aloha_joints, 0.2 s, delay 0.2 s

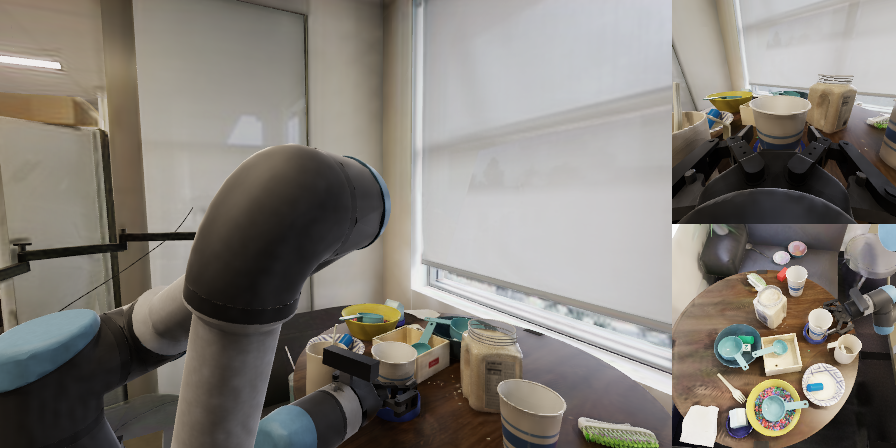R joints -233 -32 138 -250 -14 -35, 516 -61 68, 89 43 -14, 44 -90 0, 85. Camera 161 -549 409, 44 89 -8, 90 -44 -1
[-4.063, -0.556, 2.400, -4.366, -0.242, -0.606, 1.00]

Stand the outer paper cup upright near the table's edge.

[-4.205, -0.596, 2.477, -4.325, -0.253, -0.677, 1.00]
